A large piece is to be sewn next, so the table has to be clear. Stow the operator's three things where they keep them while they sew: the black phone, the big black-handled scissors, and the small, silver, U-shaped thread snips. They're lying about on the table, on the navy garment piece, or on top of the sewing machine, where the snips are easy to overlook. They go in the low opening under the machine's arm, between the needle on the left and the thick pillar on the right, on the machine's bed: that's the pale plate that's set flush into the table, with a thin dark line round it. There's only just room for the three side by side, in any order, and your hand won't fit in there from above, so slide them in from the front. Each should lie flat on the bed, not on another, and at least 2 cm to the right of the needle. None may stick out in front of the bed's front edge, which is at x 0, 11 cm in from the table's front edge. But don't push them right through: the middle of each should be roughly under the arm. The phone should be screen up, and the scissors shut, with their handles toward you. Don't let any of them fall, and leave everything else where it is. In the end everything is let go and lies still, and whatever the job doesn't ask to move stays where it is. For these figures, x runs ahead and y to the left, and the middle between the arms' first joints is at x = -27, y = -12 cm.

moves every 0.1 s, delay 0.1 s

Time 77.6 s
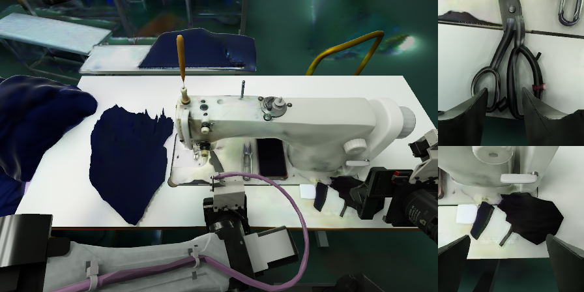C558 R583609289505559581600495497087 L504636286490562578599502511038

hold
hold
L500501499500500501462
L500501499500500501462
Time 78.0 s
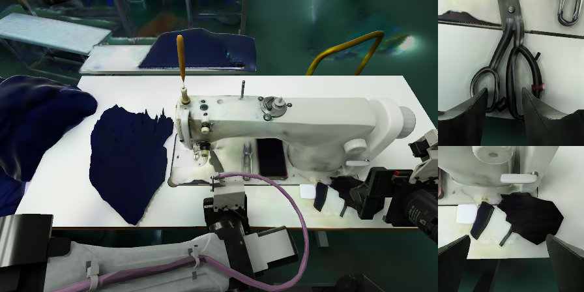C558 R583609289505559581600495497087 L504637286490562578599502511032

L500501500500500500469
L500501500500500500469
L500501500500500500469
L500500508503501500490
L499500516506501500490
L498499525509502501490
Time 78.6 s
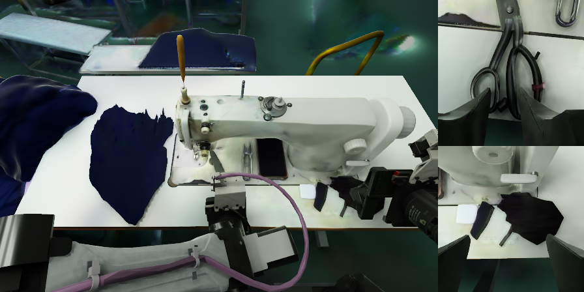C558 R583609289505559581600495497087 L505636288493559580600500509028

L493501531509502503473
L490501533509502506474
L487502532509502509474
L487502529508502510490
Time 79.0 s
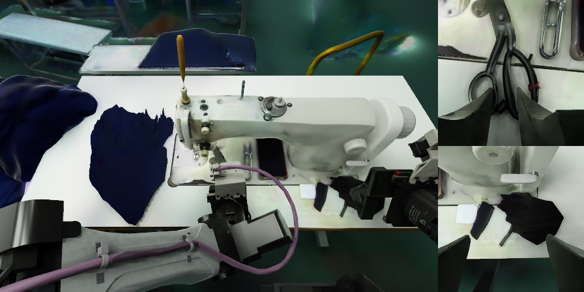C558 R583609289505559581600495497087 L507635297496551586599493508027

L486502528508502510490
L486502527507502510490
L486503524506502511490
L487503517504502511490
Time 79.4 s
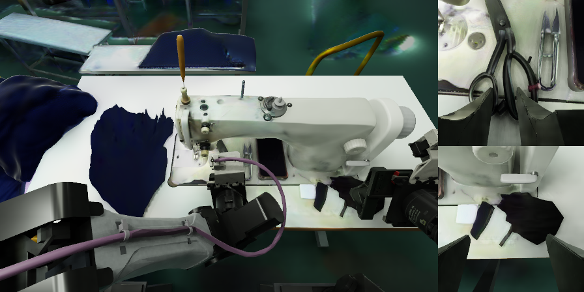C558 R583609289505559581600495497087 L507635307497541591600493506026

L488503513503502510490
L489504512502501509490
L489504512502501508490
L490504511501501508490
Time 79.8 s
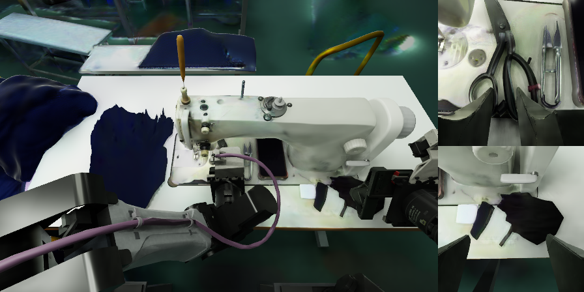C558 R583609289505559581600495497087 L506635312498536593600495504026

L490504510501501508490
L491504510501501507490
L491504510501501506490
L492504507500501506490
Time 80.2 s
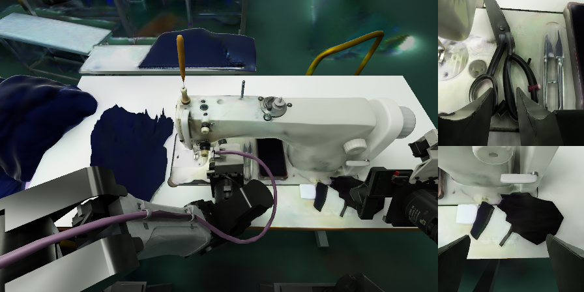C558 R583609289505559581600495497087 L506635315498533594600496504026

L492504503499501506490
L493504501499501506490
L493504501499501505490
L493504501499501505490
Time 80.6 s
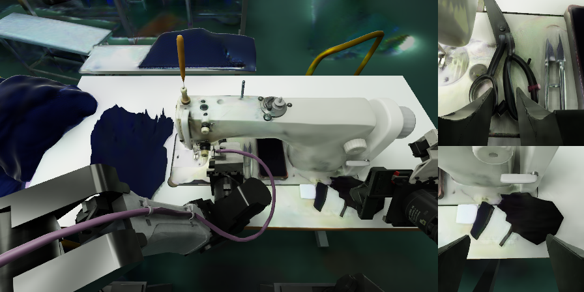C558 R583609289505559581600495497087 L506635316498532595600497503026

L493504501498500505490
L493504501498500504490
L495503501499500503490
L495503501499500503490
L494504501499500504490
L494504501498500504490
L495504500498500504514
L496503500499500503512
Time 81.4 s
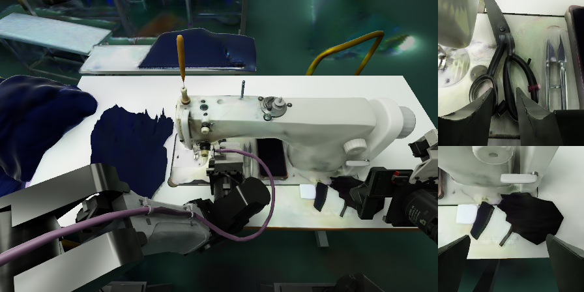C558 R583609289505559581600495497087 L505635316497532595600498503027

L496503500499500503509
hold
L503500500
L503499500
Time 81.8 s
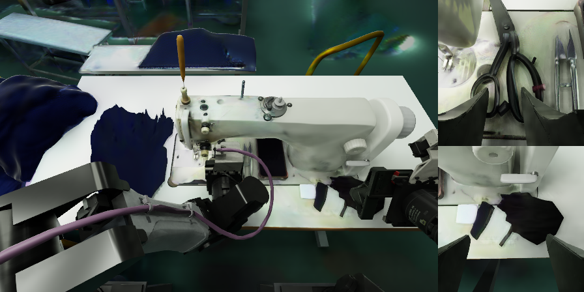C558 R583609289505559581600495497087 L503636316496533594600503503037

L504495500501500497500
L505490501502500495500
L506484502503500494500
L507479502503500493500
L507479502503500493500
L507479502503500493500
L507481502503500493500
L506482502503500493500
L506482502503500493500
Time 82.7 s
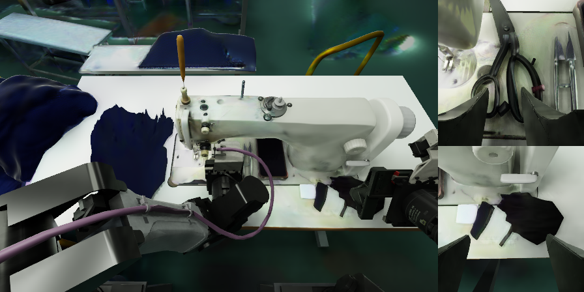C558 R583609289505559581600495497087 L503635316496533594600503503036

L507482502503500493500
L506485502503500494500
L505491501502500496500
L504495501
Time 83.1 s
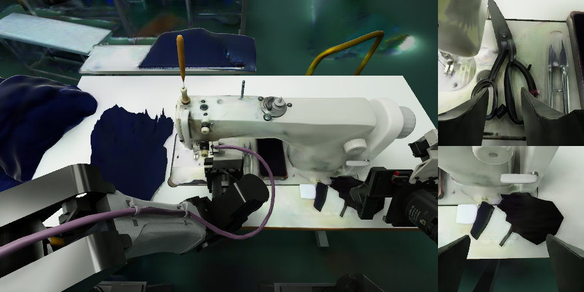C558 R583609289505559581600495497087 L504632317497532595600499503036

L503497500
L503497500
L502497500
L502498501
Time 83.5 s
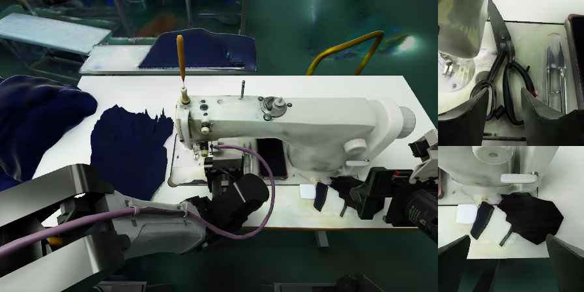C558 R583609289505559581600495497087 L504631317497531595600498504036

L501498501
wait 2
L501496494499501500500
L501493487
L501490479496500500500
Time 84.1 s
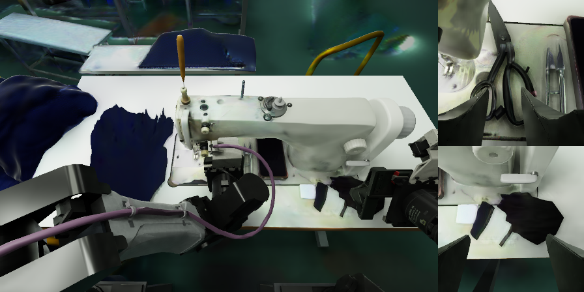C558 R583609289505559581600495497087 L504630316497531595600498503036

L501490473494500501500
L502487474494499499500
L506481478496498495500
L508483487499497494500
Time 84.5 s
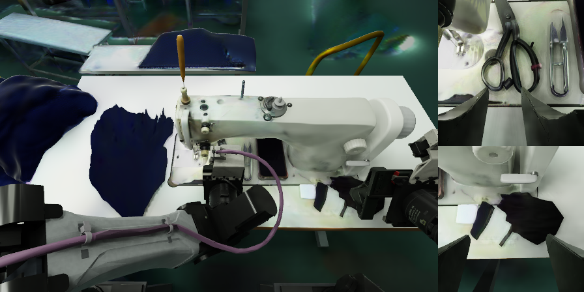C558 R583609289505559581600495497087 L503629307497541591600505501036

L508486489499497494500
L505489489498497497500
L504489488497498497500
L506487491499498496500
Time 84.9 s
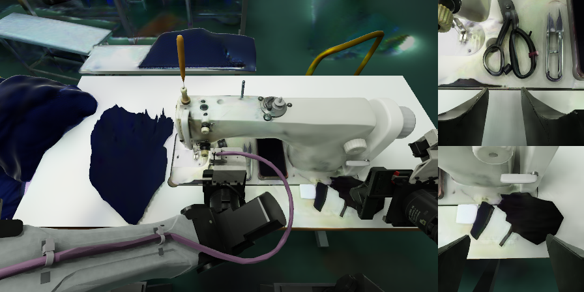C558 R583609289505559581600495497087 L503626302496545589600505502036

L507489493499499496500
L506492493498499497500
L505493492
L506492492498500498500
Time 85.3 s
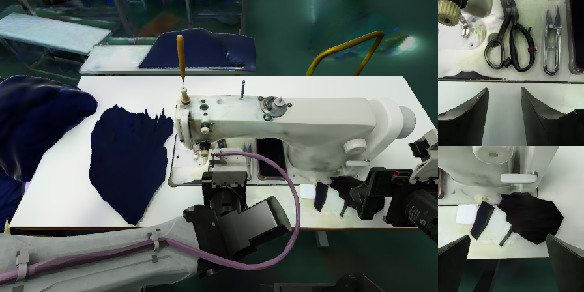C558 R583609289505559581600495497087 L503624299496547588600504503036

L507492492498500498500
L506493495
L506495497
L505496498
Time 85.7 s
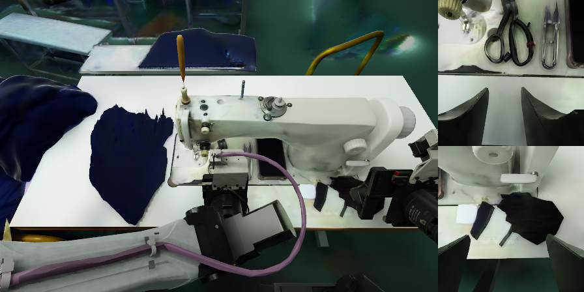C558 R583609289505559581600495497087 L504622297496549587600503503036

L504497499
L504497499
L504497499
L503497499
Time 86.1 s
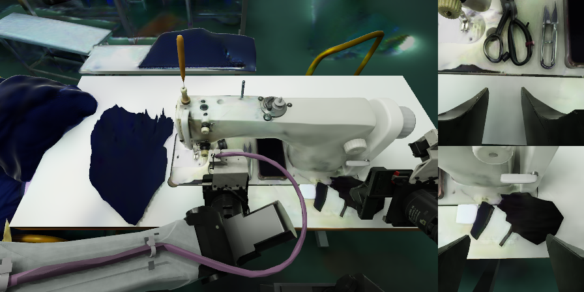C558 R583609289505559581600495497087 L504622296496549587600502503036

L502499500
hold
hold
hold
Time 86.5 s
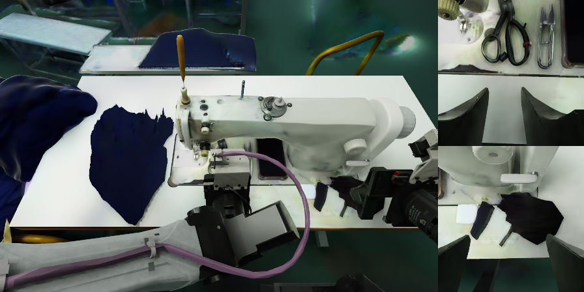C558 R583609289505559581600495497087 L505621296497549587600501503036

hold
hold
hold
hold
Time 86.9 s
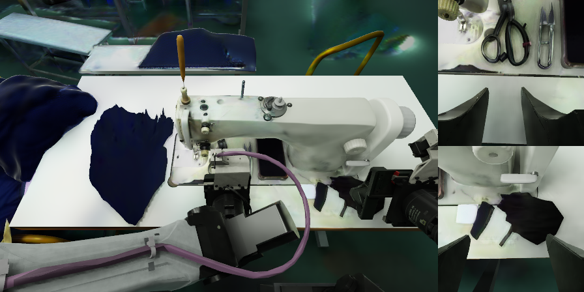C558 R583609289505559581600495497087 L505621296497549587600501503036

hold
hold
hold
hold
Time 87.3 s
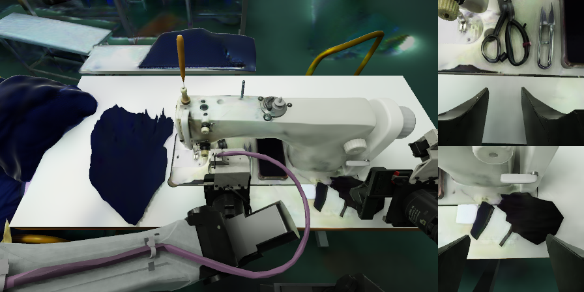C558 R583609289505559581600495497087 L505621296497549587600501503036

hold
hold
hold
hold
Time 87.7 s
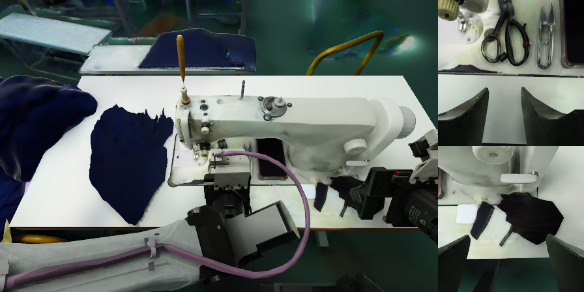C558 R583609289505559581600495497087 L505621296497549587600501503036

done
